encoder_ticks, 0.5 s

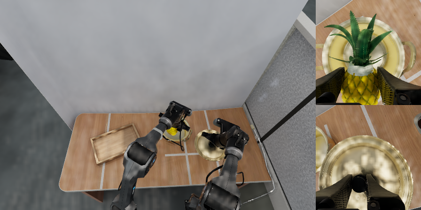R joints -33 79 -59 15 61 -14, 268 -262 158, 33 8 -94, -36 -91 -21, 22. L joints -36 112 -97 4 63 -2, 385 -86 113, 19 -11 -98, -54 -84 -1, 50. Camera -83 32 998, 57 -3 -82, -4 -100 1
1670,2951,1380,2219,2745,1886,22,1642,3322,948,2096,2762,2022,50

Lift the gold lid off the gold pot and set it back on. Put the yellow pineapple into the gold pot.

1670,2951,1380,2219,2745,1886,11,1644,3423,949,2096,2711,2016,40
